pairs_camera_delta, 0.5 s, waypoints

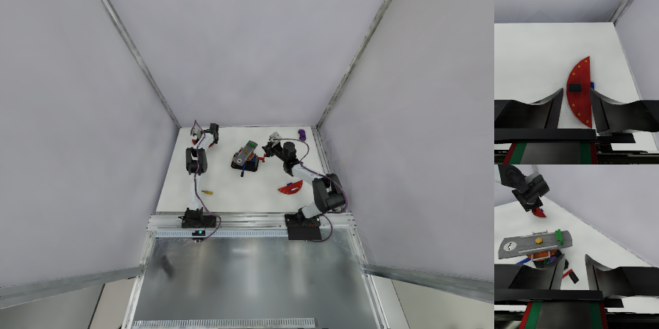R 118 -121 946, -62 -59 51, 76 -62 19, 42. L -351 -165 1152, -83 0 56, 21 -93 31, 54. Camera 970, -2 -49 -87

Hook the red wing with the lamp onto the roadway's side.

R: grip=-1 | L: position x=-9 y=+7 z=+14 rotation rx=-1.7 ry=+0.8 rz=+0.2 grip=+1
